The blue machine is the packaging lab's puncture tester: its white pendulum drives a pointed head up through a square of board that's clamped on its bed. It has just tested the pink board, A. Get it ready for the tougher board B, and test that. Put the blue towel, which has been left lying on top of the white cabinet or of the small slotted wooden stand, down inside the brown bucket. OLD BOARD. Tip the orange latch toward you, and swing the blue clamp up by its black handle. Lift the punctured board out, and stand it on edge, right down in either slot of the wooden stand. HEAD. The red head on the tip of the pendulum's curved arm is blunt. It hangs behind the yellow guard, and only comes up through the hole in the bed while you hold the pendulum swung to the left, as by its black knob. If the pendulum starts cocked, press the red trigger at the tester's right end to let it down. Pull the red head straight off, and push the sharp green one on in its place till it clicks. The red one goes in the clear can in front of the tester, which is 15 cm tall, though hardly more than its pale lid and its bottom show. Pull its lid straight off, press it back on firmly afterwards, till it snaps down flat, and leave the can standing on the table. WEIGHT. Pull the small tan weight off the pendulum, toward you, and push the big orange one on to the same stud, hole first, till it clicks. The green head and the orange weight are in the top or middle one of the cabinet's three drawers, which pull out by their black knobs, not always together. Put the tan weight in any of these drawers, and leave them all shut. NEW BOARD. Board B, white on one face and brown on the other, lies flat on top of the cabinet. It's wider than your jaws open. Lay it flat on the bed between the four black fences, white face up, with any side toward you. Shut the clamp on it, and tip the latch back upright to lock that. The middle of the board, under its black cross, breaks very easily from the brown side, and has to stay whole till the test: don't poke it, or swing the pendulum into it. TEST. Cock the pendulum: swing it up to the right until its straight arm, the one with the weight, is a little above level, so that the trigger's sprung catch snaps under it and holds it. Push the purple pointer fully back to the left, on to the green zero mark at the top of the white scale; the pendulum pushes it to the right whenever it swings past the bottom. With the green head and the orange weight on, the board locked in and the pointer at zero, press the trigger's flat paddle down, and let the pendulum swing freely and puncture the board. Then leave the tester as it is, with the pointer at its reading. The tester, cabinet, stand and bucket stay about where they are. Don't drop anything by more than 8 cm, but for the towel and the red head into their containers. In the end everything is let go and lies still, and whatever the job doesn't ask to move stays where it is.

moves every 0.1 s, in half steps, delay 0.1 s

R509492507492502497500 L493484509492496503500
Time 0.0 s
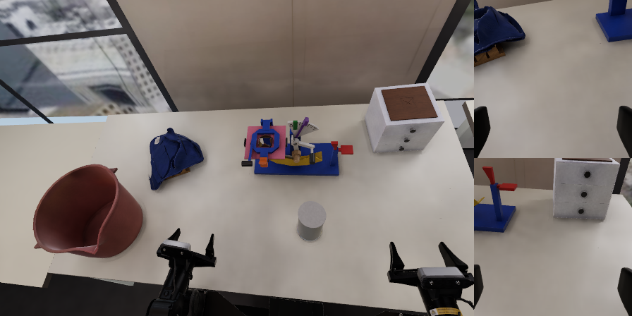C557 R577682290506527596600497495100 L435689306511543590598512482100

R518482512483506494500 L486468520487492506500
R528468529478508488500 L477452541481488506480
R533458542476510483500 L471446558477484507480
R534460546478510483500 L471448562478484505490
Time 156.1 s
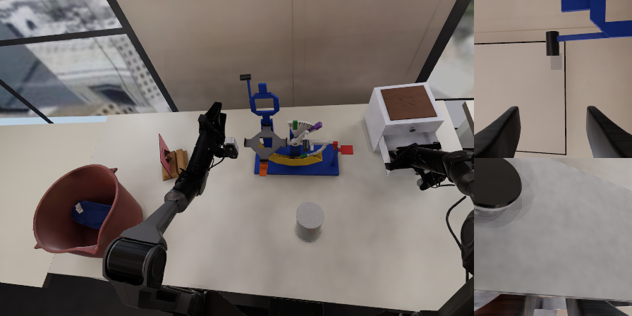C557 R592700365477573565407502465020 L464641381535486593501599515052

hold
hold
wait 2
R498478500
R498456500
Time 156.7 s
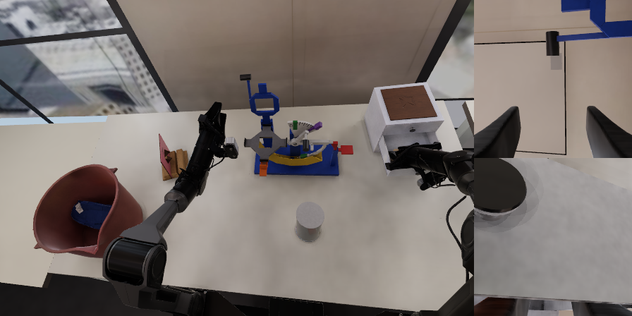C557 R592700365477573565406502465027 L464641381535486593501599515052

R512450497500498500506
R524452495500496500506
R532462494498496500500
R526470495
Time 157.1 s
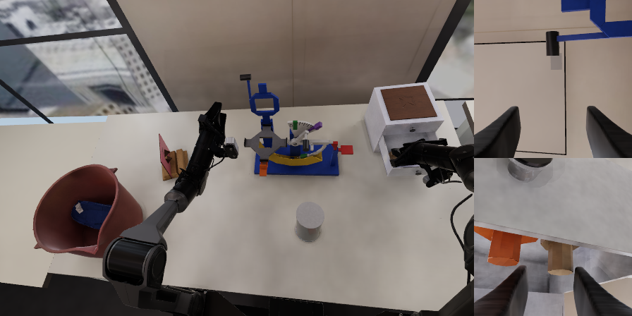C557 R595695365477574563407501464032 L464641381535486593501599515052

R522482495
R518492496
R518494496
R518496498
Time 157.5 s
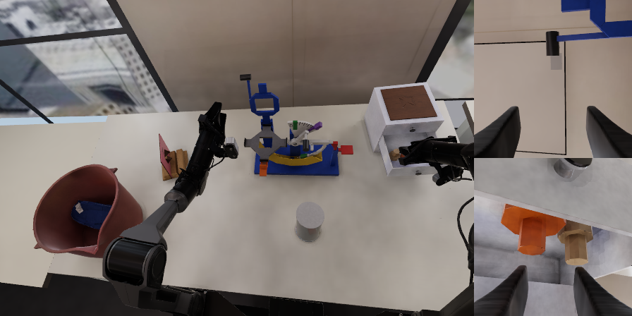C557 R599693364476574563407501464032 L464641381535486593501599515052

R516496498
R516498498
R512498499
R506496499
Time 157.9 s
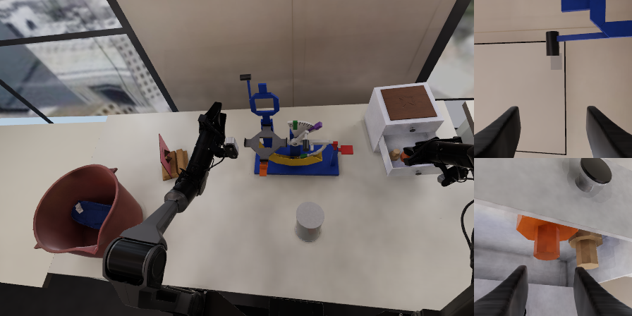C557 R602694363476575562407501464032 L464641381535486593501599515052

R500494502
R498492502
R498492502
R498492502
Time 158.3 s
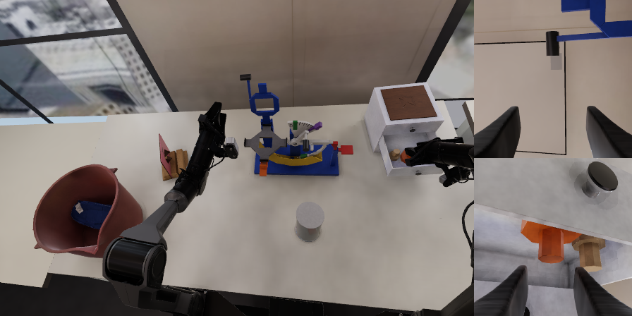C557 R603694363476575562407501464032 L464641381535486593501599515052

R498494502
R498496502
hold
hold
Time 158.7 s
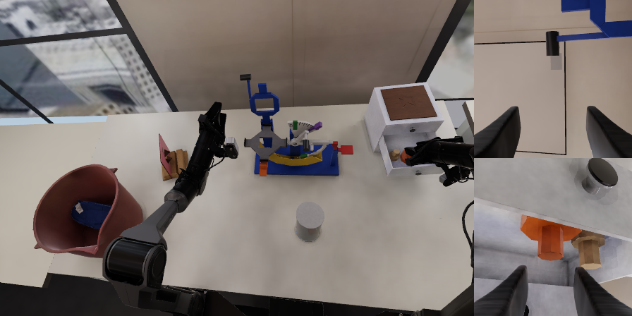C557 R602693363476574562407501463032 L464641381535486593501599515052

hold
R500512500
R498528502
R498534502
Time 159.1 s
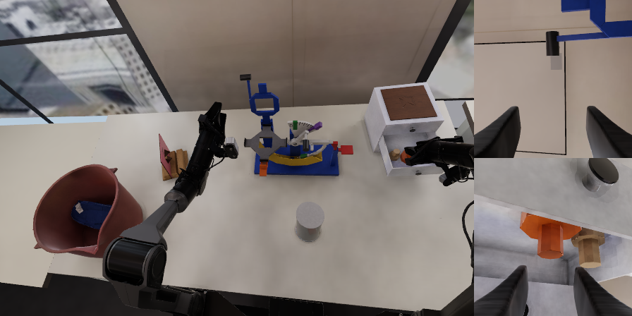C557 R602693364475574563407501463032 L464641381535486593501599515052

R498540498496500498500
R500534498
R498528498
R496524498
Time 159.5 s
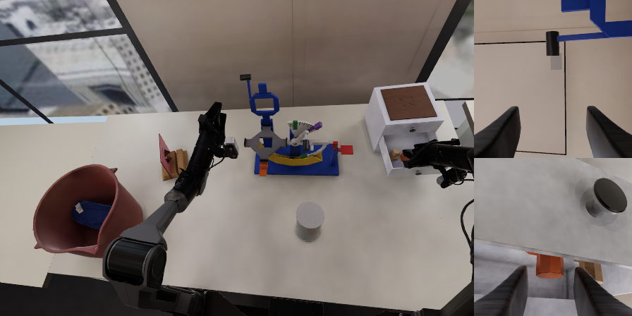C557 R602697364475574562407501462032 L464641381535486593501599515052

R496520498
R498518498
R498514498
R498514496
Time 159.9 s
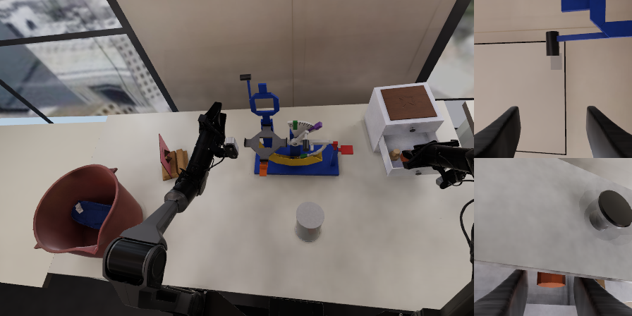C557 R602699364475574562407501462032 L464641381535486593501599515052

R496512497
R496512497498502500468
R498510498498502500468
R498506500498500500482
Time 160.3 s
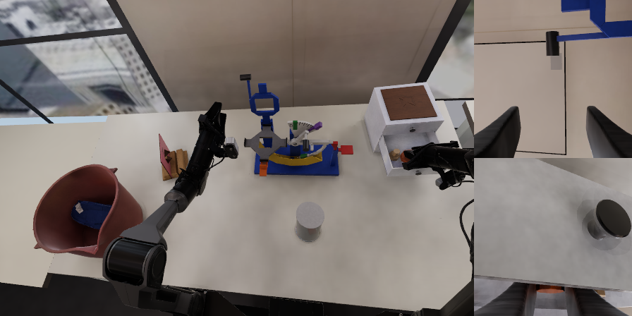C557 R602700364476574562407501463019 L464641381535486593501599515052

R498504498498500500482
R496504498498500500482
R498488498
R498472498
R498448498
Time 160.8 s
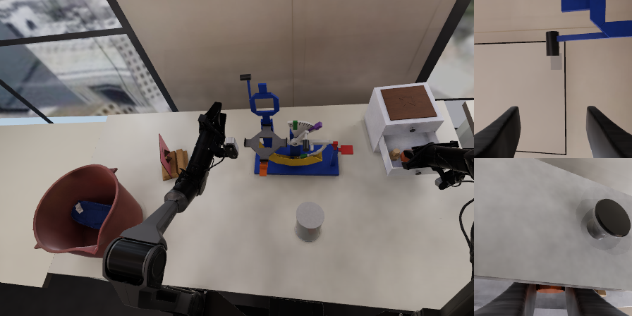C557 R602699364476575562407501464020 L464641381535486593501599515052

R502426498
R502412500
R503404506508500499490
R503424506510500499490
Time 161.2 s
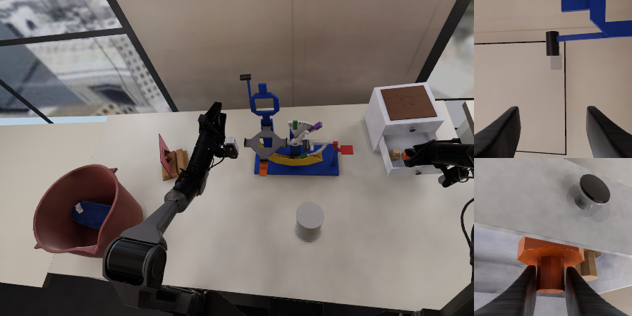C557 R602694363476577559407499463020 L464641381535486593501599515052

R505446505508500497490
R504460503508500497490
R505462505508500497490
R505462505508500497490
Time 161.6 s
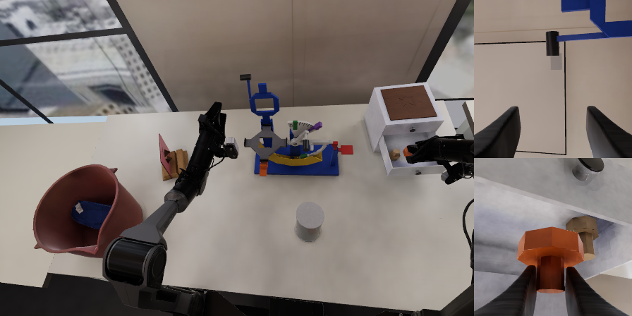C557 R602691363476577559407499463020 L464641381535486593501599515052

R505462505508500499490
R505468505506500499490
R504478503
R504490502
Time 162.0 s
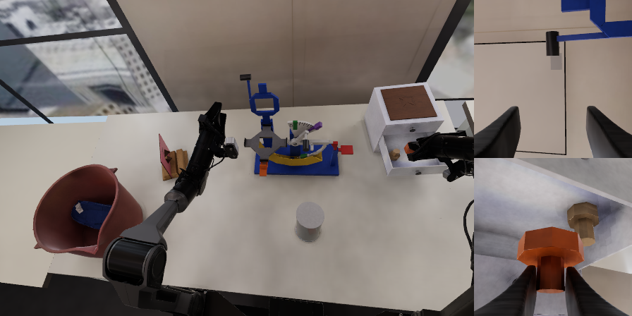C557 R602687364476575561407501462020 L464641381535486593501599515052

R504498500
R504500500
hold
hold
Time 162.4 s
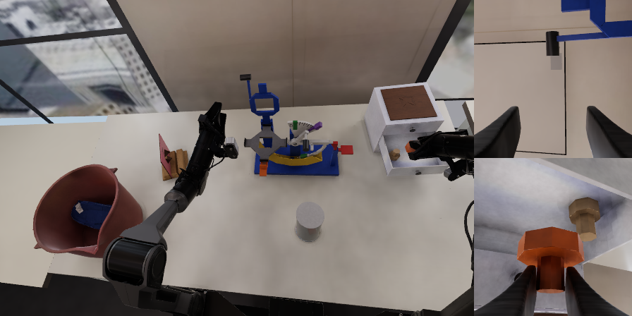C557 R602686364476575562407501463020 L464641381535486593501599515052

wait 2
R486498498501496492490
R471496495502492484490
R453492492503484471490
R436490490504480463490
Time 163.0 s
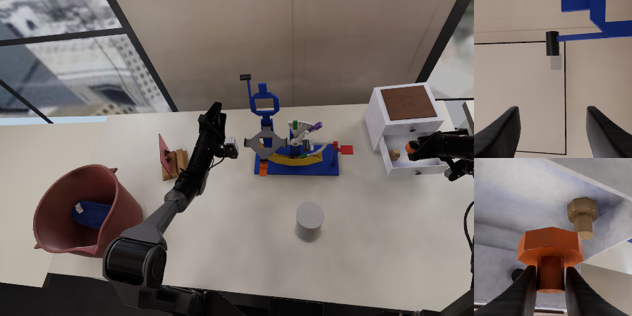C557 R600685363478576561408505460020 L464641381535486593501599515052

R430488490507476461490
R430486490509476459490
R430482490513476460490
R430480490517476460490
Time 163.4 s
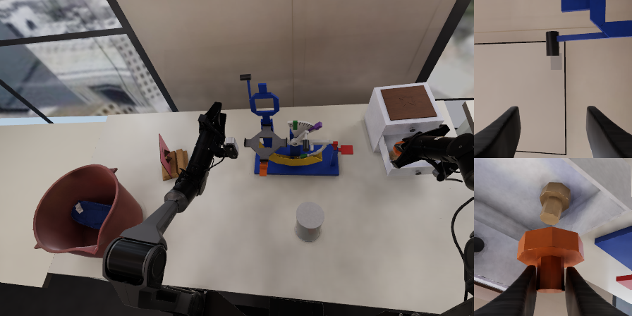C557 R590682361484578561416522450020 L464641381535486593501599515052

R426480491522476463490
R424480491524474465490
R420482489526472467490
R418482490528472466490
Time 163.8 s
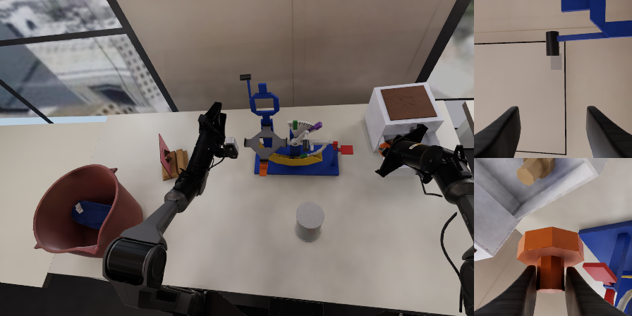C557 R576679358490573567433545441020 L464641381535486593501599515052

R445486495523480475490
R443488493526480479490
R434490490528478479490
R447492492524480481490
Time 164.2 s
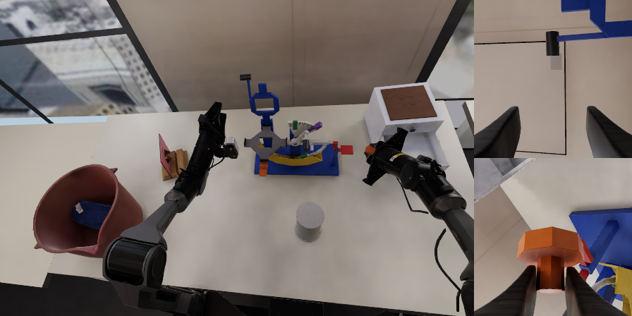C557 R565677356490567574446559439020 L464641381535486593501599515052

R442494491526478481490
R436496486531476476490
R429500482535472474490
R427502483537472471490
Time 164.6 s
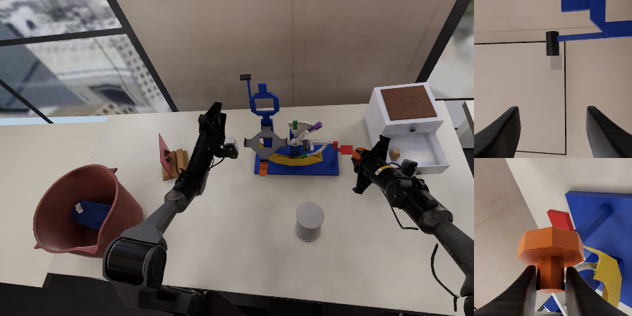C557 R555678353486559580461571441020 L464641381535486593501599515052

R438502485537472469490
R446502486536472467490
R453500492536472467490
R453502494536470465490
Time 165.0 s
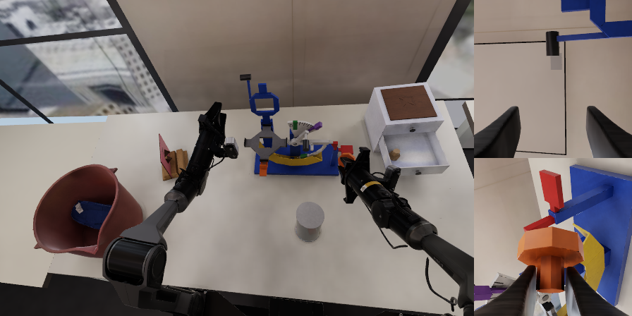C557 R546680349481548586481584449020 L464641381535486593501599515052

R451504498534470464490
R451506498532468464490
R450506500530468464490
R448506502530466464490
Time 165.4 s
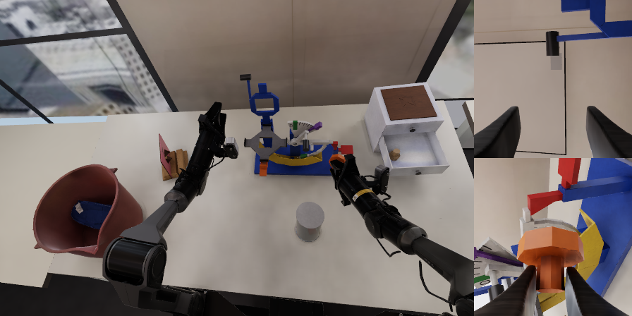C557 R539681349474539589503592461020 L464641381535486593501599515052

R446506504530464464490
R446506504528464466490
R446506506528462468490
R449502508527464471490
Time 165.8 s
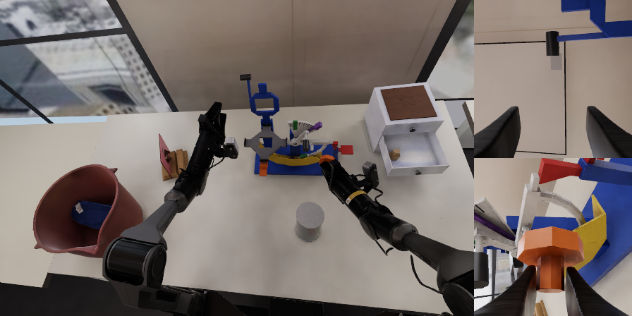C557 R533684350465534587526593474020 L464641381535486593501599515052

R459494507522472479490
R467490510520478483490
R473490513519482488490
R479492511515486490490
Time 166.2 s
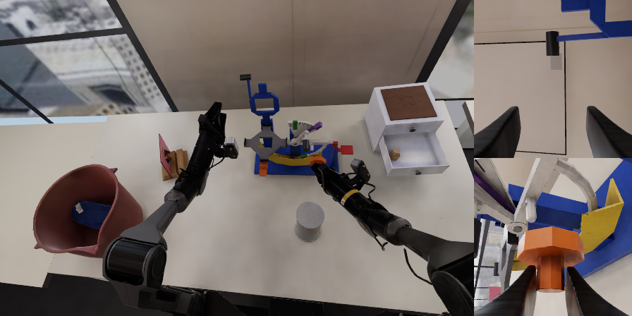C557 R527685351456533584539591485020 L464641381535486593501599515052

R483492512513488492490
R486490516511488495490
R488490516512490497490
R490490515510492499490
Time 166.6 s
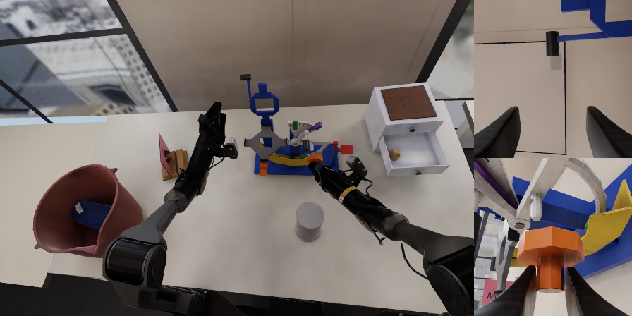C557 R526685353454532582544589490020 L464641381535486593501599515052

R492490517508494501490
R492490517508496501490
R491490511508496501490
R493492505508496501490
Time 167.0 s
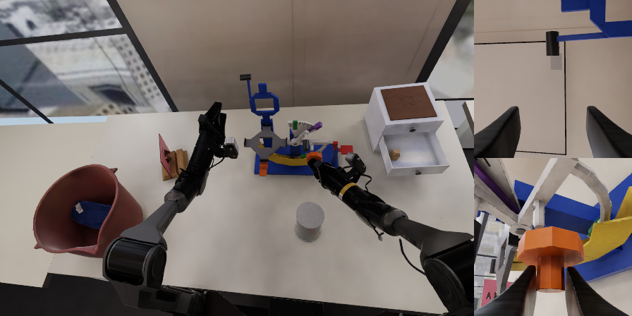C557 R526685355453532582545589491020 L464641381535486593501599514052

R492492503506496501490
R492492503506496501490
R492490503508496501490
R492490501506496501490
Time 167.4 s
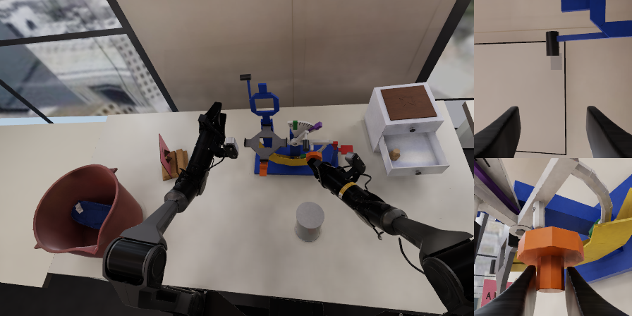C557 R525685355453532582545589491020 L464641381535486593501599514052

R494492501
R498496500
hold
hold
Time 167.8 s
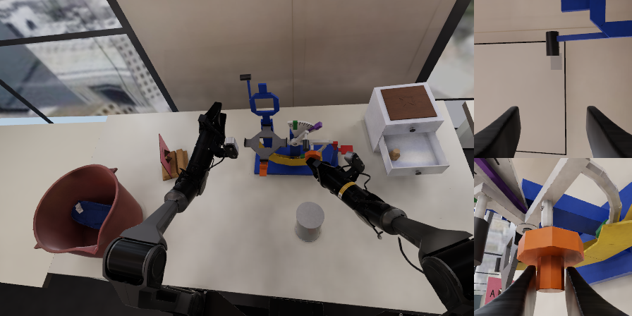C557 R525684355451529582544590494020 L464641381535486593501599515052

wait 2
R500500504
R501498506
R499498508
R499498508500500500490
R501500508
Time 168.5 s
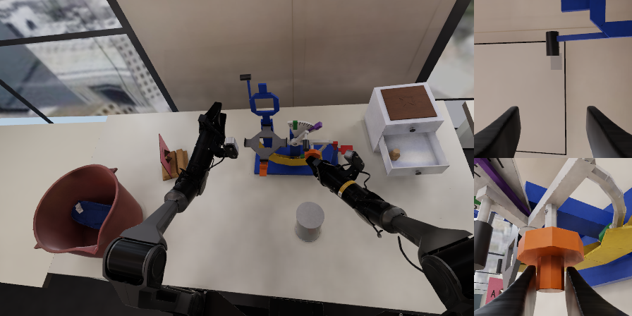C557 R524684357451528582544589496020 L464641381535486593501599514052

R501500508
R501502506
R502504502
R502506500
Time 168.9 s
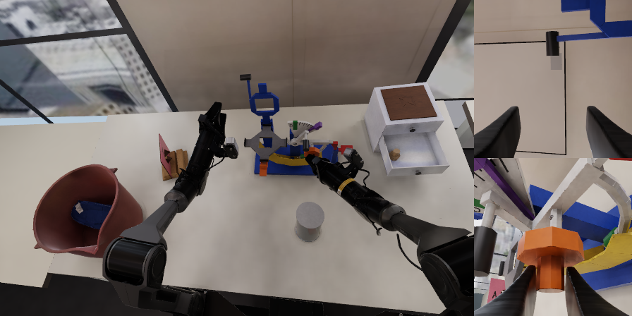C557 R524683358450528582544590497020 L464641381535486593501599514052

R502506500
R502506500
R502506500
hold
hold
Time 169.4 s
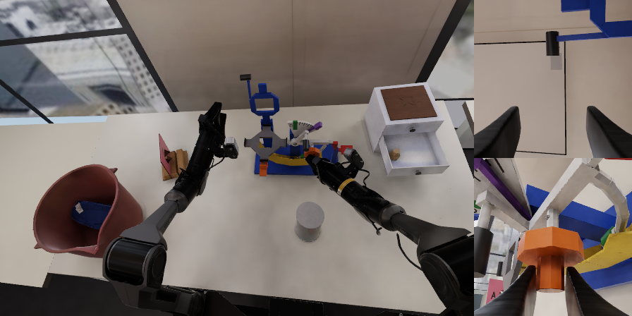C557 R524684358451529582544590495020 L464641381535486593501599514052

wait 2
R500500502
R501500506502498500490
R501500508
R501498508
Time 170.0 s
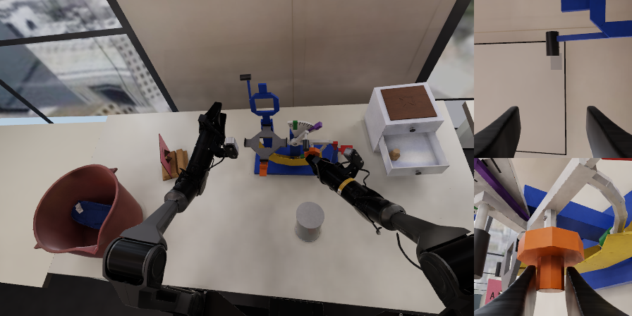C557 R525684358451529582544589495020 L464641381535486593501599514052

R501494508
R501494508
R501496508
R501498508
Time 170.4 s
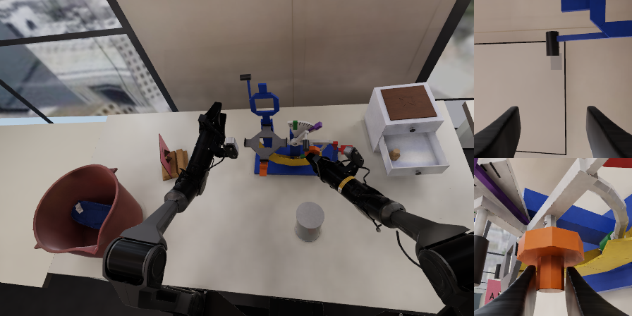C557 R525684359450529582545589496020 L464641381535486593501599514052

R501498506
hold
hold
hold
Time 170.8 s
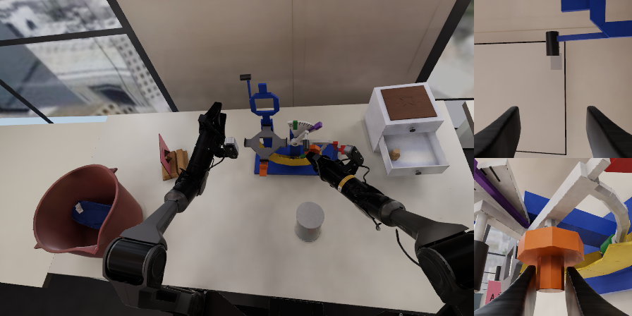C557 R525684360450529582545589496020 L464641381535486593501599514052

hold
R503498508
R504498516
R504496520
R506496519
R506496515500502502490
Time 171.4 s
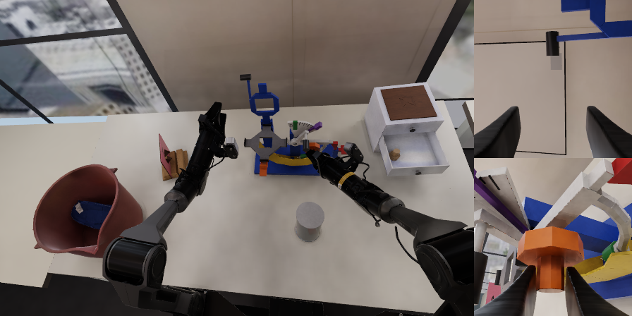C557 R525684363450528582544589496020 L464641381535486593501599514052

R506494515
R508494519
R508494519
R508496513
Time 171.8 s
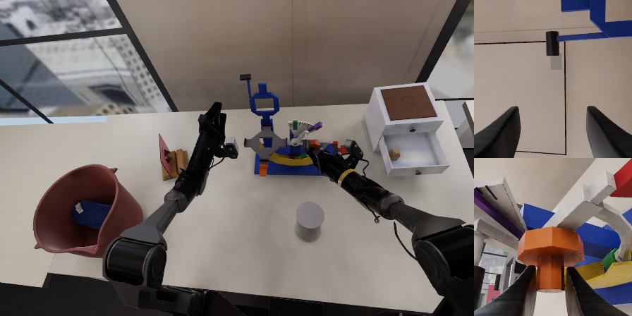C557 R526684365450528582544590496020 L464641381535486593501599514052

R507494509
R507494509
R507494509
R507494509
